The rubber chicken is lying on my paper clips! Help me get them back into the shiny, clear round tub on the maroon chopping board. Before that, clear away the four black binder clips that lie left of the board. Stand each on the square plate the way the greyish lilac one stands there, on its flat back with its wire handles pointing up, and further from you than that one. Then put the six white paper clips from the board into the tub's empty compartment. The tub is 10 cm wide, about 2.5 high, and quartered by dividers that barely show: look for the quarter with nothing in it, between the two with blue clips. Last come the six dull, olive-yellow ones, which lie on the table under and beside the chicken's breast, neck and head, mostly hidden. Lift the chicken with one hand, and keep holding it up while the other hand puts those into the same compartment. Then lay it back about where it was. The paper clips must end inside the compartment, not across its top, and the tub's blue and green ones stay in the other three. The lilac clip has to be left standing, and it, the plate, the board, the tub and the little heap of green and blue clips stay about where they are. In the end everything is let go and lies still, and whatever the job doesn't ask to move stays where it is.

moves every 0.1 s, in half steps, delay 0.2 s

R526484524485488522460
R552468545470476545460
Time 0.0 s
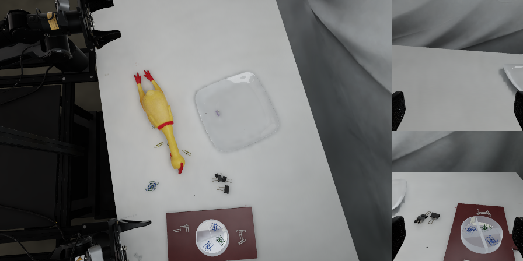C579 R474643211595523521521501402100 L444641359595518525526495404100

R575464562448464543460
R586474567436458532460
R583506564424450521473
R579520561420446514490
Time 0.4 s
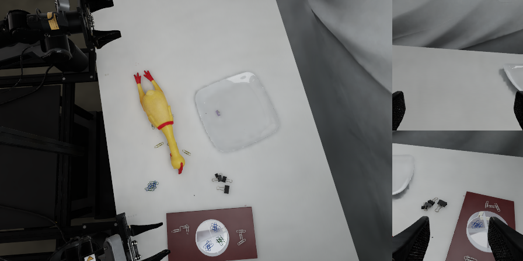C579 R483640219582550527537488408037 L444641359595518525526495404100

R570530555421442506500
R563534550424440501500
R554536544427438497500
R550536543429438496500
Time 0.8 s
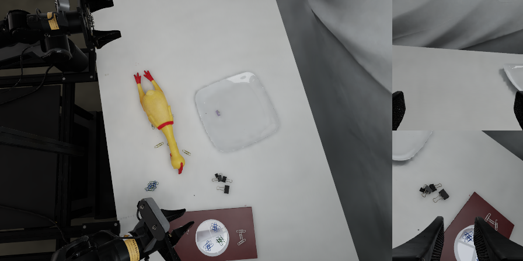C579 R495644229570567525564457436027 L444641359595518525526495404100

R547538540432436492500
R543540537434436493500
R540540535435432491500
R538538534436430491500
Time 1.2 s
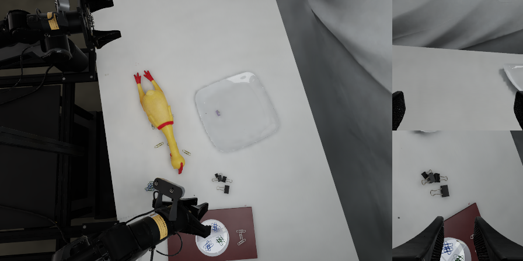C579 R503652235562576520578440482027 L444641359595518525526495404100

R536538534439428490500
R534538533439428490500
R532536531441428488500
R531536529444428486500
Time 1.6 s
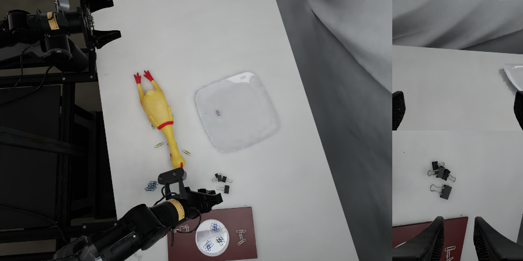C579 R508660239557580516573441534027 L444641359595518525526495404100

R527536526446426487500
R525536528445426489500
R523534527445424489500
R523534525446424487500
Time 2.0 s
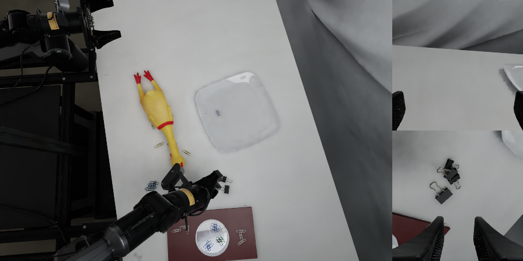C579 R512667243555582513549456575027 L444641359595518525526495404100

R522536523447422487500
R520538522447422487500
R516542522451426490500
R512548521455430491500
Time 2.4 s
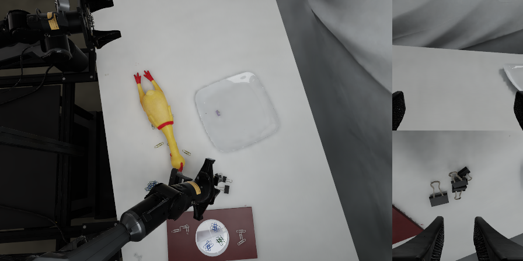C579 R515674245554583511510480598027 L444641359595518525526495404100

R509534516471452492500
R506516511485472495500
R502504509495488497500
R501502506
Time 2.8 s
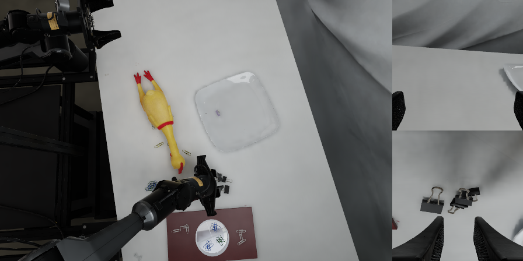C579 R516679247554584511480500598027 L444641359595518525526495404100

R501502506
R499502504
hold
hold
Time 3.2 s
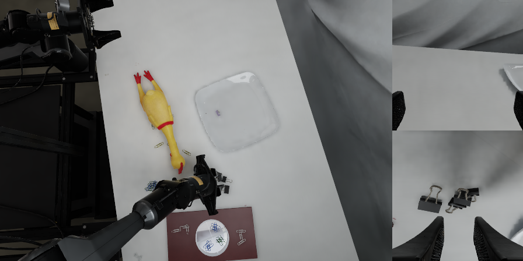C579 R516680248554584511479500598027 L444641359595518525526495404100

hold
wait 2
R496510501
R490520500
R486528499
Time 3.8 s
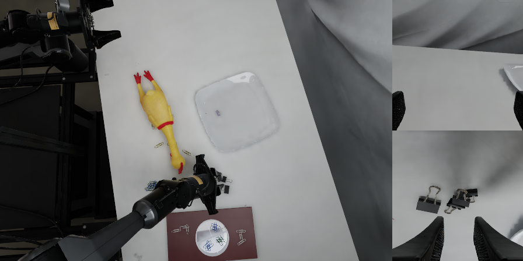C579 R516680248554583512478501597027 L444641359595518525526495404100

R480536496
R485534495
R487530493502500502500
R491518494
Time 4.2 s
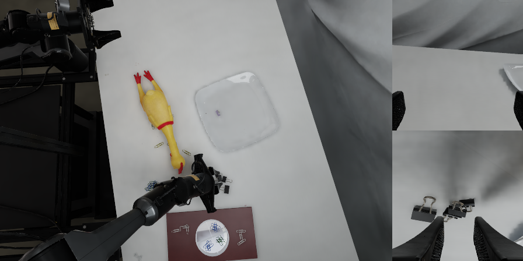C579 R515684249554583512478500598027 L444641359595518525526495404100

R493512494
R493508493
R494506491
R494506491
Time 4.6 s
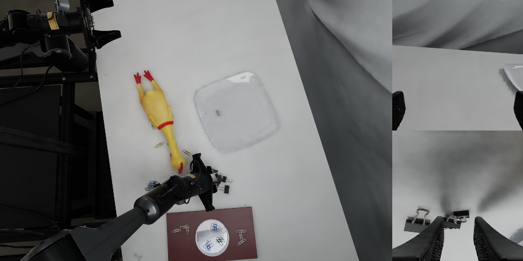C579 R514686250554583515476498597027 L444641359595518525526495404100

R494506491
R496506491498502502473
R497502493498502502473
R499502496500502502487
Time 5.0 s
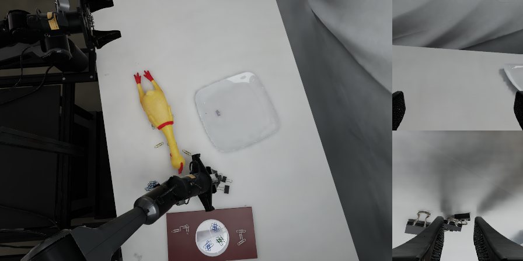C579 R513686249553583514476499597014 L444641359595518525526495404100

R501500496500502500491
R501500496500502500491
R501502496500502500491
R500500498
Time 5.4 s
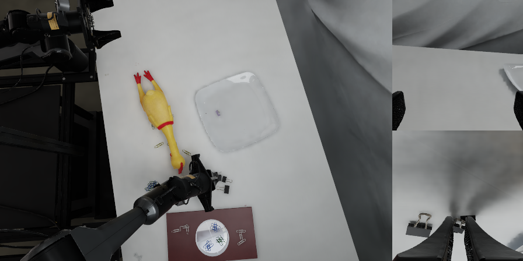C579 R513686249553584514477499597010 L444641359595518525526495404100

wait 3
R500488498
R500474498
R502462498
R506450501
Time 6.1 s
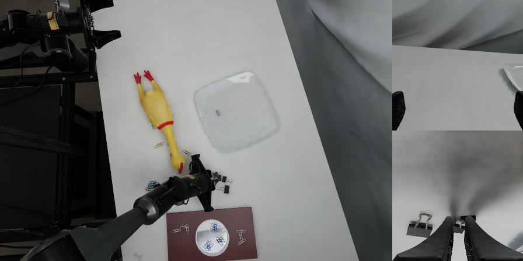C579 R512686249552584513477499597010 L444641359595518525526495404100

R509458506
R511470508
R511478508
R511480508
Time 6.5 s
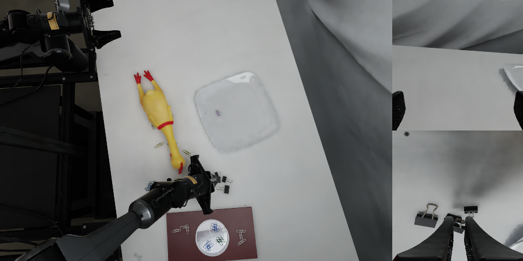C579 R512682248551585512477500597010 L444641359595518525526495404100

R513480509
R513482509
R511484508
R505490503
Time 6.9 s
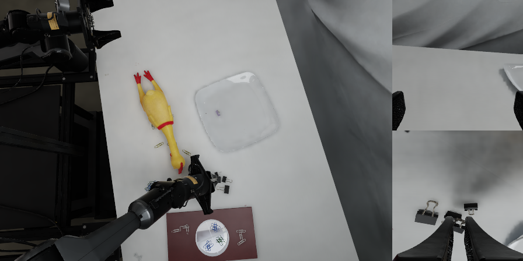C579 R512681248552584513477499597010 L444641359595518525526495404100

R502496502
R500498500
hold
hold
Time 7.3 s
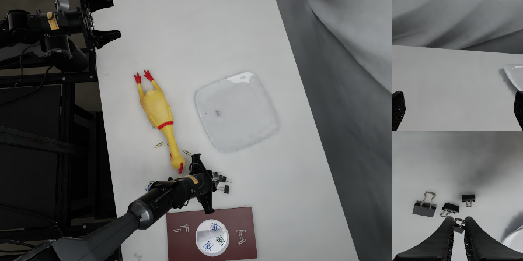C579 R513680249553584513477499597010 L444641359595518525526495404100

R511486527527534506491
R520470551557566510491
R533474588580592518491
R536488613587598526491
R539502628589598532491
R539506630589596536491
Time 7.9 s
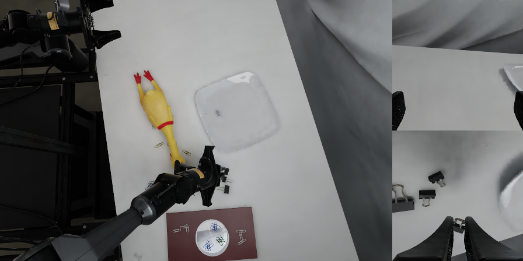C579 R520674260556581520519464592010 L444641359595518525526495404100

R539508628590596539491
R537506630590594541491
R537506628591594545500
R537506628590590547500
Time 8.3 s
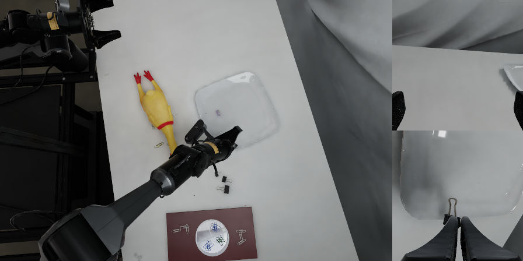C579 R527674281554579530567438542000 L444641359595518525526495404100

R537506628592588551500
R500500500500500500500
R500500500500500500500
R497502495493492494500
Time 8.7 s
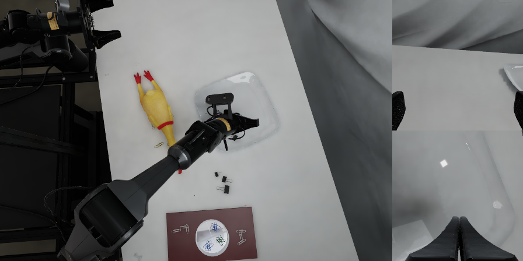C579 R533675297553575539585450483000 L444641359595518525526495404100

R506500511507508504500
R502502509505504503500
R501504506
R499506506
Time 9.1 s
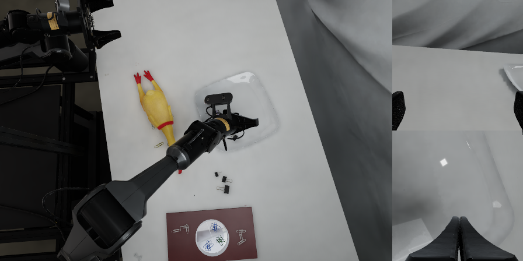C579 R533674296553576538584446490000 L444641359595518525526495404100

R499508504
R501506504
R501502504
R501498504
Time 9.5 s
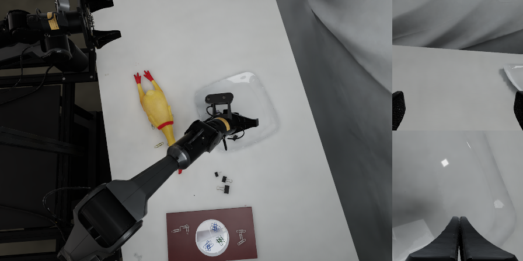C579 R533675296553576538584447489000 L444641359595518525526495404100

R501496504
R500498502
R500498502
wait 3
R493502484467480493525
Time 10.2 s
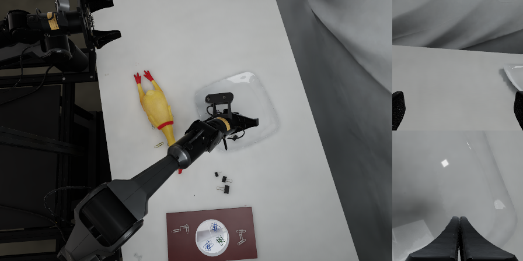C579 R533675296553576538584447489000 L444641359595518525526495404100

R486502467433458486525
R485508452407444485517
R482516449396436489500
R483528454393436495500
R486538456392438500500
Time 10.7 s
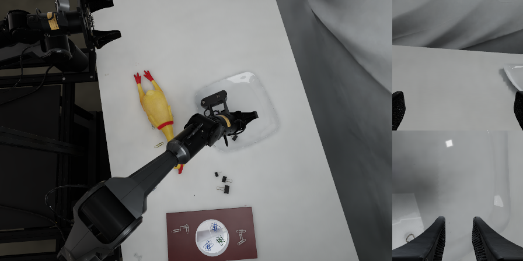C579 R532675292551584521577445532025 L444641359595518525526495404100

R488546459391440506500
R488546459390442510500
R491532465423462509500
R491514472456482505500
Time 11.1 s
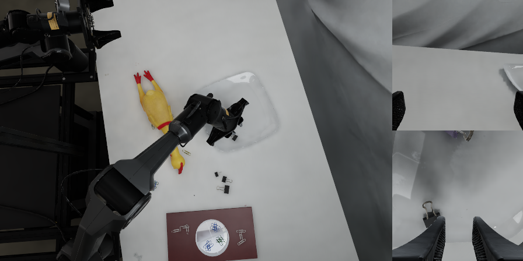C579 R530681288548587490556478580025 L444641359595518525526495404100

R496500481483496503500
R501494486492500500500
R500496488494502499500
R500496488494502499500
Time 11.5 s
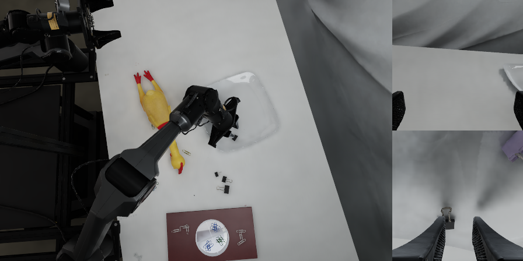C579 R529684286547586480548493587025 L444641359595518525526495404100

R500496490
R500498492
R499498496
hold
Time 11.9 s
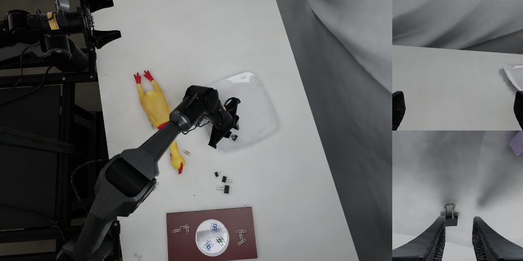C579 R529683285548585478549495587025 L444641359595518525526495404100

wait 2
R493506496493496503500
R487514491487492505500
R489522492489492506500
R493530494491494504500
R495528497495496503500
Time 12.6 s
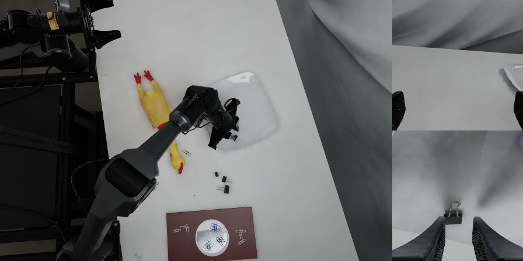C579 R529683284547585476548499588025 L444641359595518525526495404100

R496520499
R498514502
R499512504
R499510506
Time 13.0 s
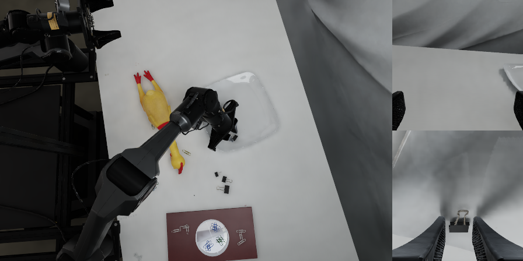C579 R528685283546585474547501588025 L444641359595518525526495404100

R499510506
R497510504
R497508504
R500506502
R498504502
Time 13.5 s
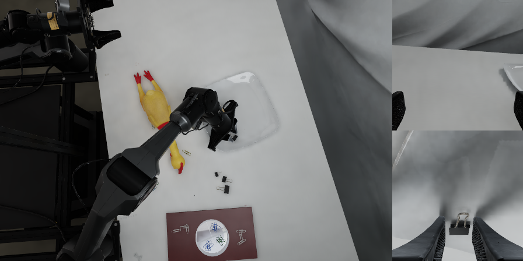C579 R528686283546585474547502588025 L444641359595518525526495404100

R498504502
R497504505
R494504511
R494504511
R494504509
R497502505
R497504504
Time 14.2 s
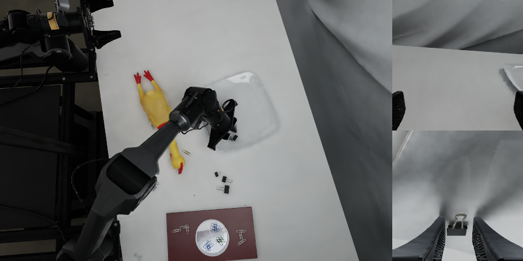C579 R528686284547584474546501589025 L444641359595518525526495404100

R497504504
R497502504
R498502502
hold
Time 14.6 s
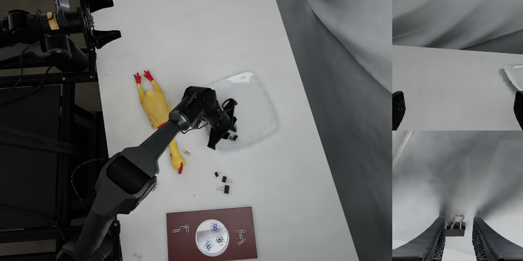C579 R528686284547584475546501589025 L444641359595518525526495404100

hold
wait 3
R498502500498502502475
R498502498498502502475
R498500498498500500489
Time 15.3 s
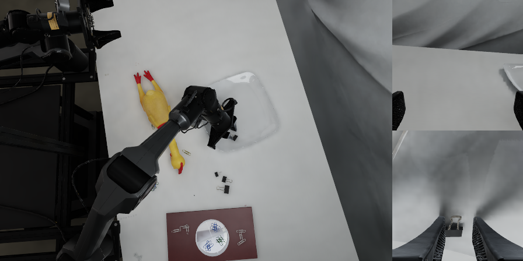C579 R528686285547585475546501589012 L444641359595518525526495404100

R498500498500500500492
R498502498500500500492
R498502498500500500492
hold
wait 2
